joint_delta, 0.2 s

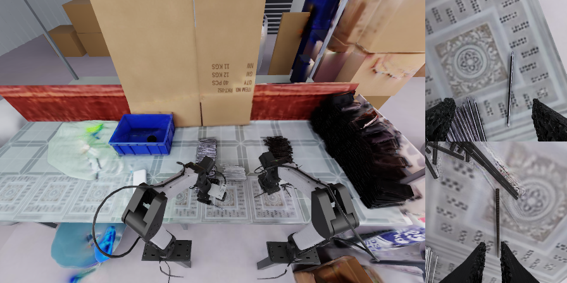R joints 17 92 58 -53 0 85, 267 -190 48, 6 2 -100, -93 -37 -6, 18. L joints -31 91 57 -48 22 80, 221 69 64, -8 -39 -92, -92 38 -9, 77. Camera -113 57 877, 65 2 -76, 2 -100 -2

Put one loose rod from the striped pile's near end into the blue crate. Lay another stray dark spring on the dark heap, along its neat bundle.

R508480487534503493501 L480493475537525505501
